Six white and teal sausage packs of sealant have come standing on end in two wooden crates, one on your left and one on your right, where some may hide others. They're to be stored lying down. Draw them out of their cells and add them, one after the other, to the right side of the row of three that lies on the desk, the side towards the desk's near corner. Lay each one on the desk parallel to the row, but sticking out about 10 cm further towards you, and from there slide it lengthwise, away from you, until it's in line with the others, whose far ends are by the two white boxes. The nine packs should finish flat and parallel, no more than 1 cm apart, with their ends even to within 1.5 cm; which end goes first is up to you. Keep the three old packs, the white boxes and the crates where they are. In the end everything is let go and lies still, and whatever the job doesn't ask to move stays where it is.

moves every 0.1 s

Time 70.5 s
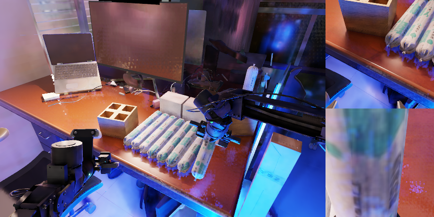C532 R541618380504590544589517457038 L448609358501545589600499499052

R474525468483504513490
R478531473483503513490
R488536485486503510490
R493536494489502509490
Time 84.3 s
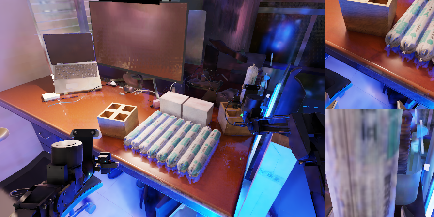C532 R602610457529503596596499471051 L448609358501545589600499499052

R500499501500500500460
R501500500500501500460
R500500498502500498460
R498500496505500497460
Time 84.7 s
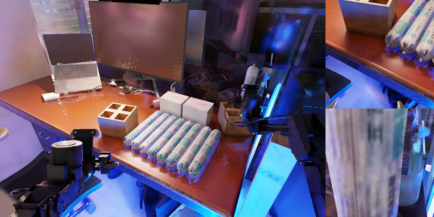C532 R601610456528502596596499472041 L448609358501545589600499499052

R498493496506500497460
R499487498506501498490
R500473499505501499490
R501459499504501499490
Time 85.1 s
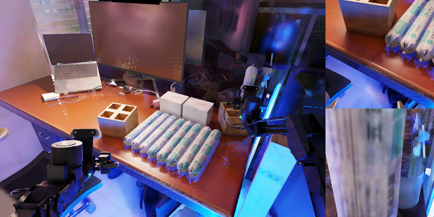C532 R601609456528500596596497472041 L448609358501545589600499499052

R501443498504500500490
R501427497506500500490
R501412496510501500490
R501401496513501501490
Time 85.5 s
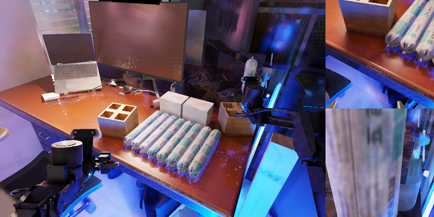C532 R600599457528507596596494473040 L448609358501545589600499499052

R501403495514501501490
R501410494512501501490
R495423484507501503490
R489432473503501505490
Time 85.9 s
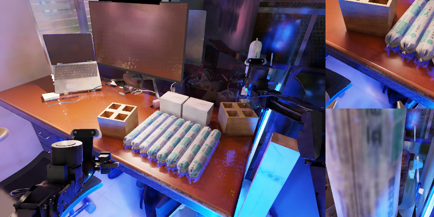C532 R600581456529509595596494472040 L448609358501545589600499499052

R481456459498501508490
R475476451496501511490
R475493447493502513490
R476501449492502513490
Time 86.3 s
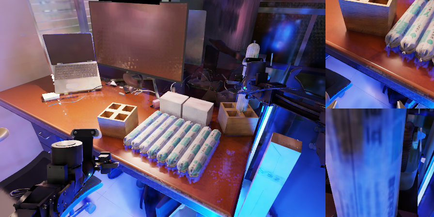C532 R589584438527529592596499472040 L448609358501545589600499499052

R477502451492503513490
R477499452493505513490
R477499453493505513490
R477502454492505513490
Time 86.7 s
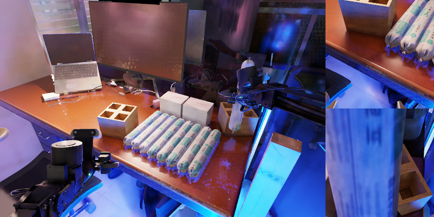C532 R578594419522552582595506471040 L448609358501545589600499499052

R477506456491506513490
R476509457490506512490
R475511458490505512490
R474513459489505512490
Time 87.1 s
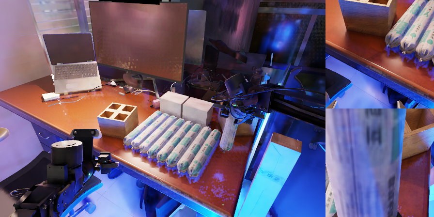C532 R567605402517572568593511466040 L448609358501545589600499499052

R473514460489505512490
R472515460488505512490
R472517459488505512490
R472518460488505512490
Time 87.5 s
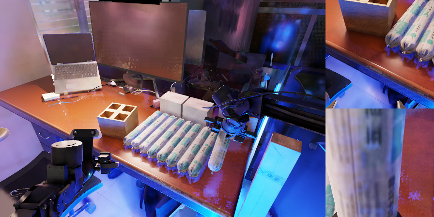C532 R555616384508586550590515460040 L448609358501545589600499499052

R472519460487504512490
R471520461487504512490
R476525467487503511490
R480531474487503511490
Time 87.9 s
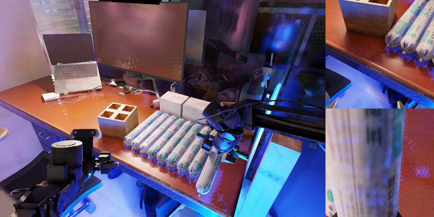C532 R544627368496595529587518454040 L448609358501545589600499499052

R488534487489503510490
R493536497490503509490
R497525504495502506490
R498516505499501504490
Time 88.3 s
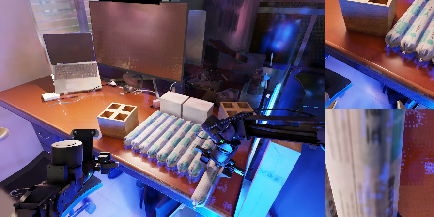C532 R543641365489598516584518448040 L448609358501545589600499499052

R498509505502500502490
R498509504
R500506504
R501502503
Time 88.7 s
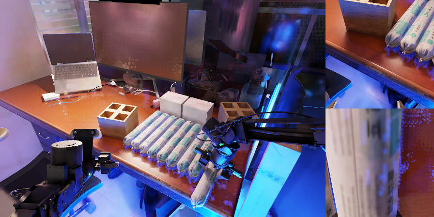C532 R542644366486598517583521448041 L448609358501545589600499499052

R501502502
R501502501
R502501501
R502502501
R502502501
R502501501
R503500504501501499490
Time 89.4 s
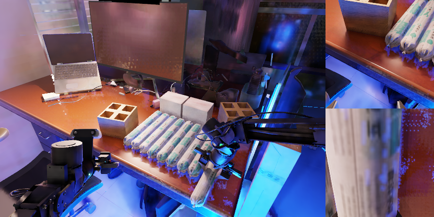C532 R542644366486597518583521448041 L448609358501545589600499499052

R505499508502501498490
R507498512503501497490
R509498515504501497490
R512498517505501496490
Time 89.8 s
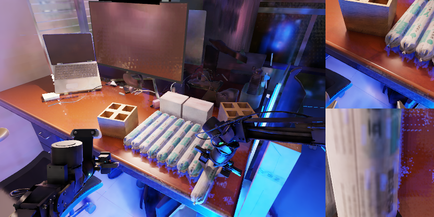C532 R542644369487597520583522448040 L448609358501545589600499499052

R514498518506502495490
R514498519506502495490
R515498519506502495490
R515498520506502495490
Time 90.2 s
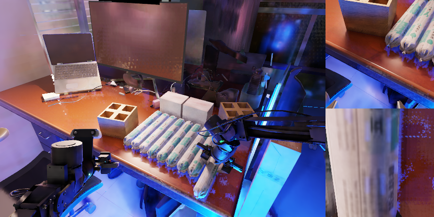C532 R546644375490596525583522449040 L448609358501545589600499499052

R515498519506502494490
R515498519506502494490
R516498519506502495490
R517498520506502494490
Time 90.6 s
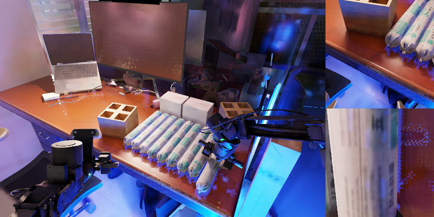C532 R549644380493595531583523449042 L448609358501545589600499499052

R517498520506502494490
R516498519506502494490
R516498518505502494490
R513498513504502495490
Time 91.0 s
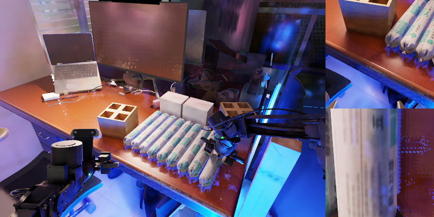C532 R552644386497593536583522449042 L448609358501545589600499499052

R510499507502502496490
R507499503501501497490
R507499503501501497490
R506499503501501497490
R507498503501501497490
R506499502
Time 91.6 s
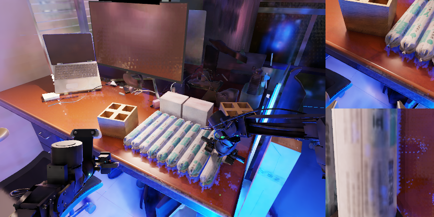C532 R553644387499593537583522449042 L448609358501545589600499499052

R505499501
R502499500
hold
hold
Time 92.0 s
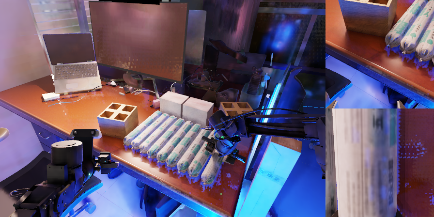C532 R554644387501593538583520448042 L448609358501545589600499499052

hold
hold
hold
R499495499503500505514
R498491500505500510511
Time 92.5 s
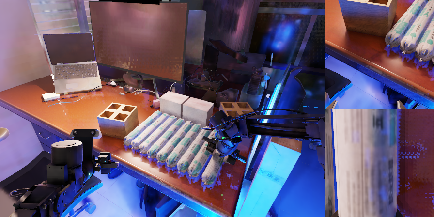C532 R556643387500592539582522448047 L448609358501545589600499499052

R494488502508500515509
R486491503510498520500
R482496503509497520500
R480497505508497518500
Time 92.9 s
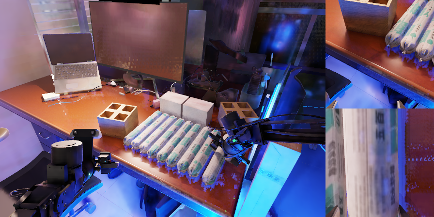C532 R556641388487586550577540450052 L448609358501545589600499499052

R481496504505497513500
R483495502503497510500
R486496500501496507500
R487496499500496506500
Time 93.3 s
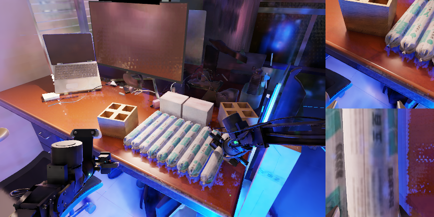C532 R555641390483583553574546451052 L448609358501545589600499499052

R487496499500496506500
R487496499500497506500
R489497499500497505500
R493498500501498503500
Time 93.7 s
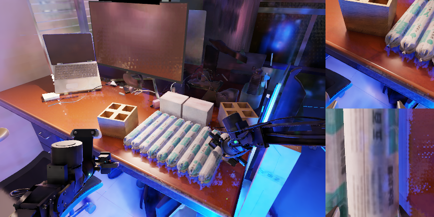C532 R553641390480583552574548452052 L448609358501545589600499499052

R495498499
R495498499
R495499500
R496499500
R496499500
R496499500
R497499500
R497499500
R497499500
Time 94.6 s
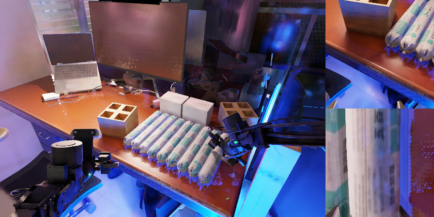C532 R552640389479582553574549453052 L448609358501545589600499499052

R498499500
hold
hold
hold
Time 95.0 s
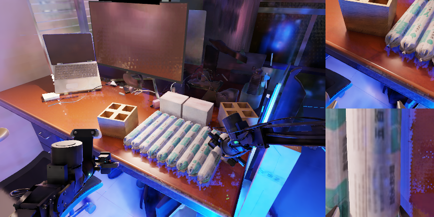C532 R552640389478582552574549454052 L448609358501545589600499499052

hold
R503498499
R506497497
R508488496500501498500
R510480497501502496500
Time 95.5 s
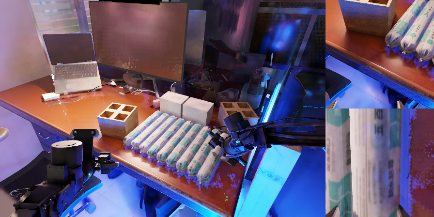C532 R551637388476581553573551455052 L448609358501545589600499499052

R508469495503506488500
R508464491504510480500
R527475483505507476500
R545485480506502475500
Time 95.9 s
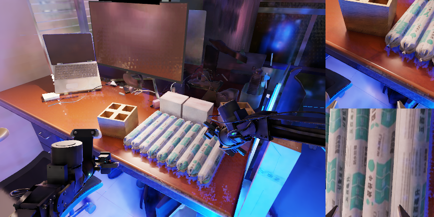C532 R549621385484578561579547461052 L448609358501545589600499499052

R554489480507497475500
R551489480508495475500
R551489480509494475500
R551490480510494475500
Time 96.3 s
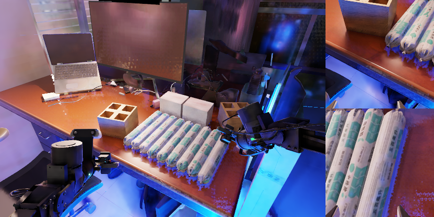C532 R561614377491571570591535477052 L448609358501545589600499499052

R551491480509494476500
R551492479509495476500
R551494478509495476500
R550496478508495476500
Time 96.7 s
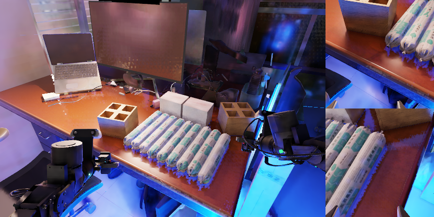C532 R574607370494560580598518494052 L448609358501545589600499499052

R544498481506496479500
R538501483504497481500
R527506490501500486500
R519510495498503491500
